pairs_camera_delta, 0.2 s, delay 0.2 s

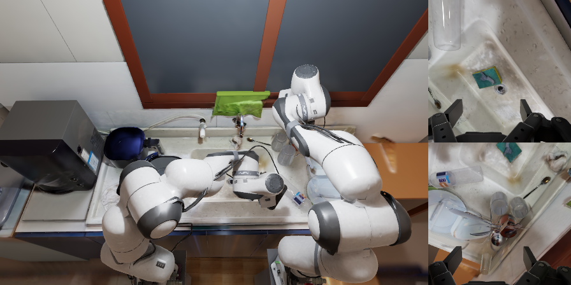R 378 -88 1101, 23 40 89, -51 -72 46, 88. L 195 214 1183, -3 22 98, -59 78 -20, 84. Camera 1277, 0 -54 -84

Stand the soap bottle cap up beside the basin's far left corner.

R: position x=+0 y=+0 z=+0 grip=-1 | L: position x=+64 y=+16 z=-1 rotation rx=+3.3 ry=-0.8 rz=+4.2
